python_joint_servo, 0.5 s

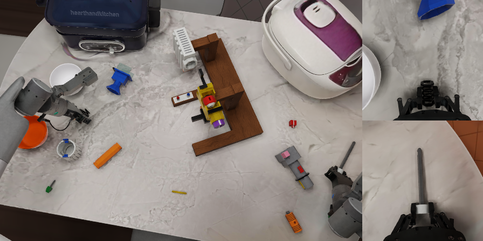R joints -65 93 21 -117 113 -9 -45, 384 -445 18, 59 -30 -75, -45 -89 1, 22. L joints -51 66 61 -82 -32 57 -46, 442 410 20, 20 -14 -97, -55 -84 0, 19. Camera 178 29 949, 30 5 -95, 16 -99 0
right.servo_j([-1.132, 1.631, 0.375, -2.034, 1.968, -0.162, -0.793])
right.gripper.move(0.022)
left.servo_j([-0.889, 1.157, 1.063, -1.432, -0.558, 1.003, -0.795])
left.gripper.move(0.019)

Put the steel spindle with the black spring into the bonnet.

right.servo_j([-1.056, 1.118, 0.718, -2.209, 1.980, 0.435, -0.682])
right.gripper.move(0.000)
left.servo_j([-0.706, 1.290, 0.793, -1.689, -1.044, 1.160, -0.538])
left.gripper.move(0.000)
